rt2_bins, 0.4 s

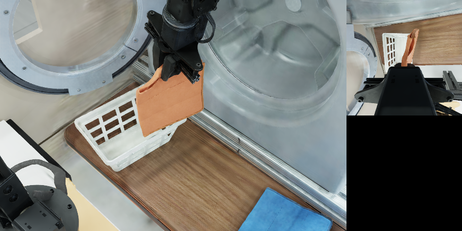R 251 50 193, 5 23 -97, -15 -96 -24, 9. Camera -55 -248 582, 48 45 -75, 69 -73 0

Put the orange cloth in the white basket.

0 119 151 124 144 127 129 255
